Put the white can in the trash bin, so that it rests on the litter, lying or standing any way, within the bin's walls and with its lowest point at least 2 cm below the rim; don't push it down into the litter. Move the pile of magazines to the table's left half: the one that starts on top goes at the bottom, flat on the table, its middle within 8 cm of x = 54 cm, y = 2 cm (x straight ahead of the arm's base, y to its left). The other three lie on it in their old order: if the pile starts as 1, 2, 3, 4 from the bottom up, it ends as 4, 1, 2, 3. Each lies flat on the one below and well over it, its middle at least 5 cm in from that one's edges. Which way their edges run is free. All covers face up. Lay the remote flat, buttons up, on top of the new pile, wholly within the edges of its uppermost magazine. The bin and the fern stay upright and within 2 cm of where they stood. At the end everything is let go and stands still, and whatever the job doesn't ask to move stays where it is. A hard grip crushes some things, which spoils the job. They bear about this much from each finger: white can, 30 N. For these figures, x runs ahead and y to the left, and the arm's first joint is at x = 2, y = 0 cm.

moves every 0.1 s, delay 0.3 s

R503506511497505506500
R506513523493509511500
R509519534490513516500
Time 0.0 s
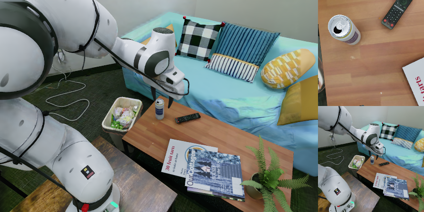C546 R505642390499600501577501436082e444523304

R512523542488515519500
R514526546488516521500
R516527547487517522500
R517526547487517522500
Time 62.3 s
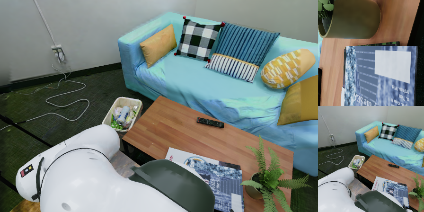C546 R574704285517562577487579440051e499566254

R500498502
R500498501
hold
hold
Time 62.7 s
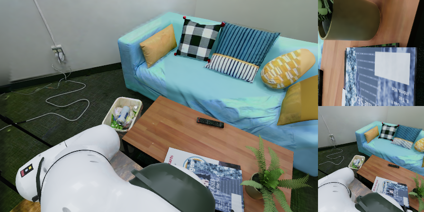C546 R575704285518561577486579441051e499567253

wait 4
R498505502506500498500
R498511503514500497500
R498517503520500495500
R501524501524501493500
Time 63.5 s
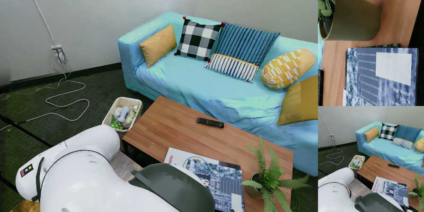C546 R575704285518561578486580441051e499568252

R503528500526502493500
R504530501527502492500
R505530501527501492500
R505530502526501492500
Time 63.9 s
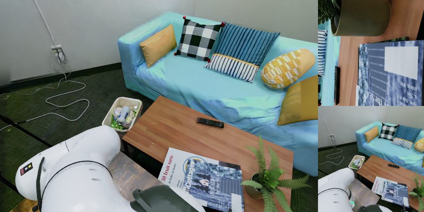C546 R573706287519546587489589455051e498576247

R504531501525500493500
R502531502525499493500
R502526508518498495500
R503521514510498497500
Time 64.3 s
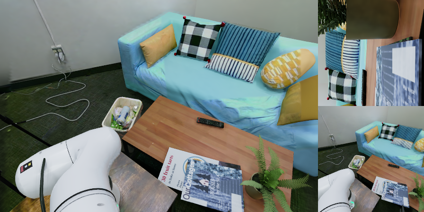C546 R573711288524520595495598481051e496596239

R504514520504498498500e509523510
R503506524501497499500e513507511
R503503525500496500500
R503503527499497500500
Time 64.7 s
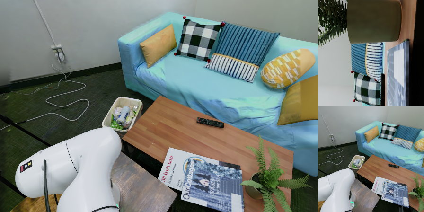C546 R575716290527501596499600499051e496614238

R501502522499497501500
R498502517498498501500
R496504510497498501460
R494505506497499502460e508492505
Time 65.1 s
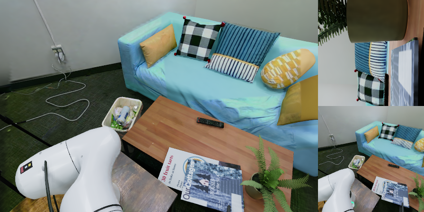C546 R577716296526498597501600501051e498615240

R494506505497499502464
R493506505497498502483
R492506505497498502500
R492505505497497502500
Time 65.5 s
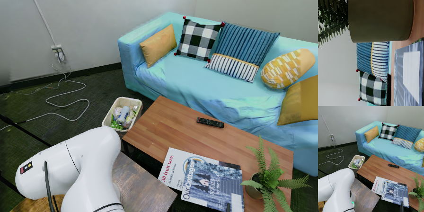C546 R578715298526497597501600502010e499615241

R493503504498498502500
R495487505493498502497
R496471505489499503497
R495459505485499504497
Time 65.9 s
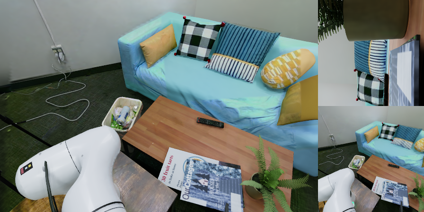C546 R577716299525499597501600501004e500614242

R494450506483499505497
R493459506488499504497
R492472506493499503497
R493486506497499502497
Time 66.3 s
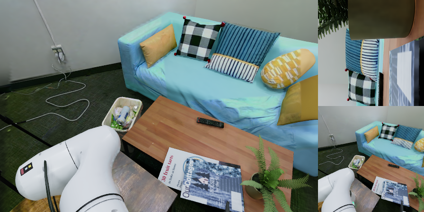C546 R577711300525509596498600491004e501603243

R496496504
R499500503
R502500501
R504499500
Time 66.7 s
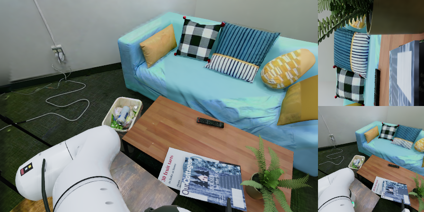C546 R575702301523519595496598481004e501587245

R505499499
R505499499
R505499499
R504499499
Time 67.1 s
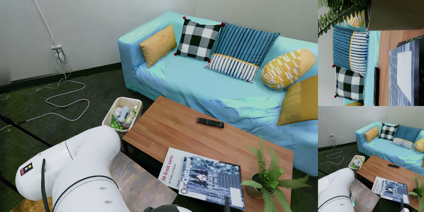C546 R575703302523519595496598481004e501587245

R504500499
R503501500
R502501500
hold
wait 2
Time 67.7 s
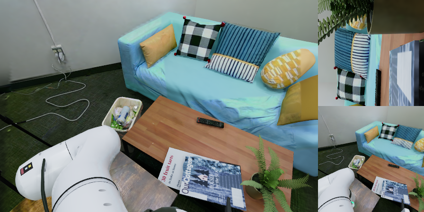C546 R576702301524518595496598482004e500587244

hold
R498500500
R498500500
R498500500
R498500500
R498500500
R498500500
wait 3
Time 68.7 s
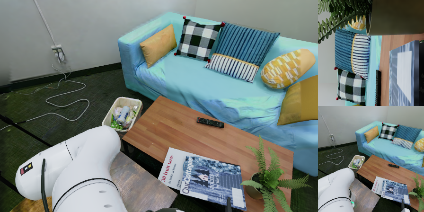C546 R576702301524518595496598483004e500588244

hold
R494496513499498500497
R488492527497496500497
R484490536496495501497
R480489543494493501497
R477488545492492500497
R477488542491493500497
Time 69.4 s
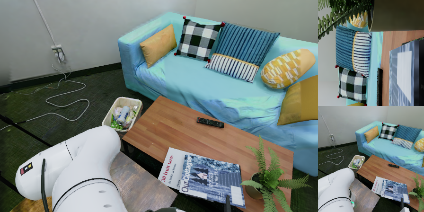C546 R575702305522517596496599484004e501587245

R476488542490493499497
R476488542490493499497
R477489539491494499497
R478490541492494499497
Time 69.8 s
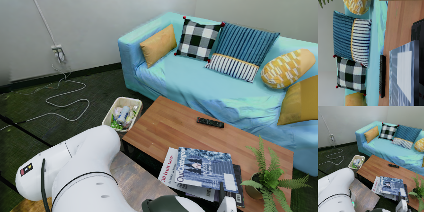C546 R570699317515520597495598481004e502582248

R479491542492495498497
R480493541492495498497
R480494542493495498497
R480495543493495498497
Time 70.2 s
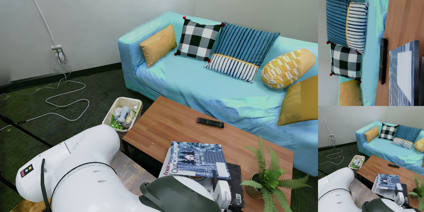C546 R565696330507525597496597475004e504576253

R481495542493495498497e509477531
R481496543494494498497e510479532
R481497543494494497497
R482498543494494497497
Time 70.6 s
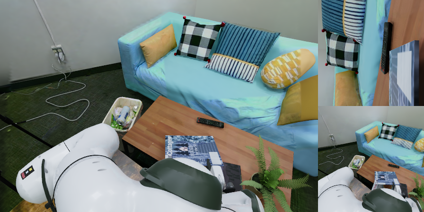C546 R559694343501528596498596472004e506573258

R482499544494494497497
R482499544494494497497
R483500543494494497497
R483500543495494497497
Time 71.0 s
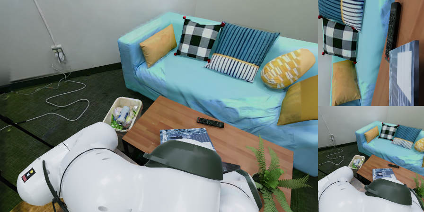C546 R554694357494530595500595470004e510571265

R483500544495494497497
R484500544495495497497
R484501544495495497497
R484502545496495498497
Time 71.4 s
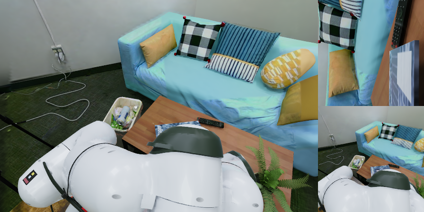C546 R549693371487533594503595467004e513571272

R484503545496495498497
R485504545496495499497
R487504547496495499497
R489505546496496499497
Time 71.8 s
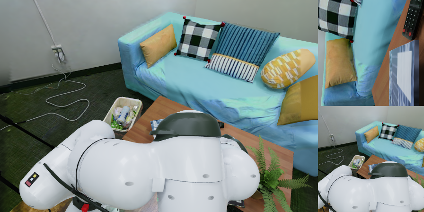C546 R544692384481535592507594465004e516570279

R492516540495498499497
R495527534494499499497
R499528522495501499497
R502526513497502500497
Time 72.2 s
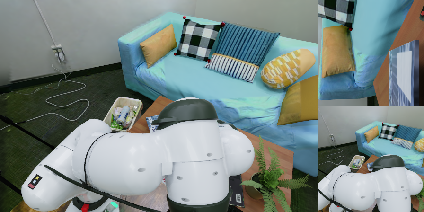C546 R539692397474538589511592463004e518571287

R504519505498502500497
R505514500
R505511500499502499540
R503510500498501499540
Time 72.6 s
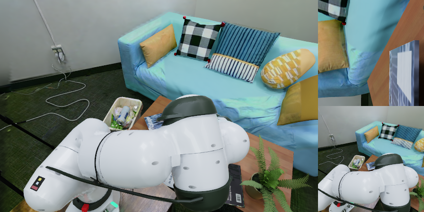C546 R537697404473541587512591460004e521575292

R502508501496501498540e500495514
R501507501493501498540
R500510500490501496534
R500512497487500495518
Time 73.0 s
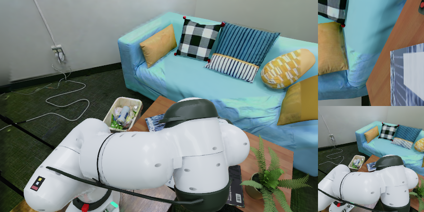C546 R538699404474541587511591460041e522576293

R500513495486499495505
R500514493485499495500
R501514492484500495500
R501515491483500495500
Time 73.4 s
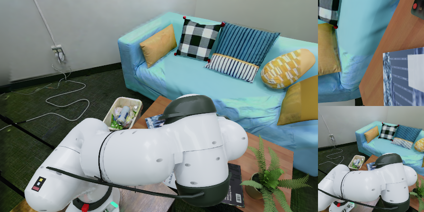C546 R538701405475547585512589455081e522576295

R501515490484500495500
R501515489484500496500
R502510484486500496500
R504505480487500496500
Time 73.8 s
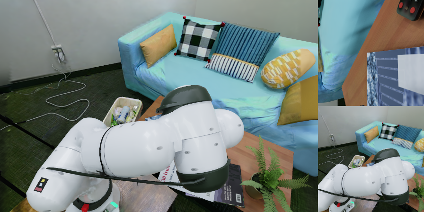C546 R538706404477557579516582445081e521574301

R506496475484500495500
R506489470481500495500
R503478470477503494500
R500470471474507494500
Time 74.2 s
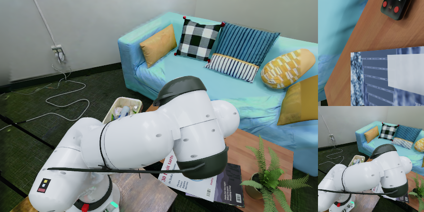C546 R539709402479566573518576437082e520571306

R490470469473510495500
R482473465473513495500
R470482459474514497500
R463490455476515498500
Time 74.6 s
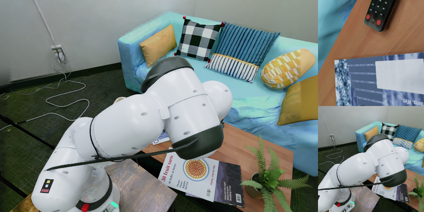C546 R542705397485578561516563424082e514562312

R467494459481513499500
R466497460483513499500
R466497459483514499500
R470497464485512499500
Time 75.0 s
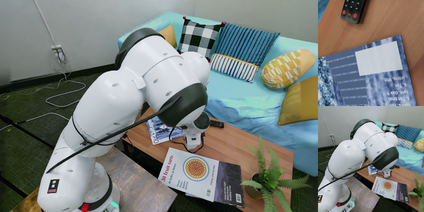C546 R535701390493590544505544411082e503550321

R468497464484513499500
R466496463483514499500
R470494467485512498500
R468493467484512498500
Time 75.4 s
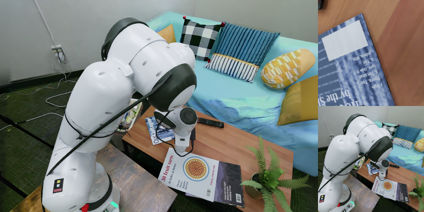C546 R525703382496595531493531405082e497546327

R467492466484512498500
R471492468486511498500
R468497470487510498500
R469503470487510499500
